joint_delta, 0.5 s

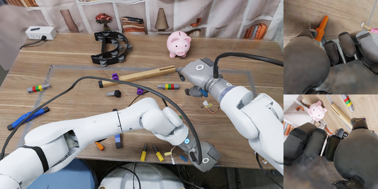R joints -57 -54 -9 -143 -54 -9 48, 501 -142 238, 35 -3 -94, -91 -26 -33, 27, tips -37 -146 233, -36 -182 233, -9 -140 134, 11 -142 126, 27 -153 114. L joints 8 12 77 -89 109 -53 15, 313 -225 18, 42 -25 -87, -51 -86 0, 13, tips -36 157 224, -37 178 225, -13 148 138, 9 151 137, 24 157 119. Camera 111 -3 786, 53 2 -85, 3 -100 0

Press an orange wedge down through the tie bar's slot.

R500500500500500500500503t500499500i500500500l500500500 L488503465462455460458487
